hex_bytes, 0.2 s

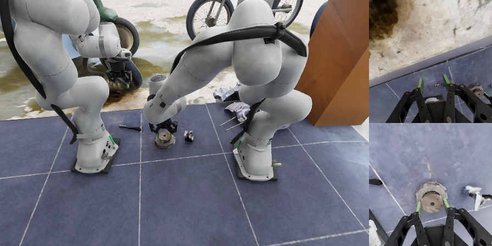R -105 746 687, 0 100 0, 100 0 -5, 64. L -369 627 977, 0 100 0, 100 0 -9, 62. Camera 788, 0 69 72, 100 0 0

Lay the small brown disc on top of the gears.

8008008008008008001738008008008008008004B7
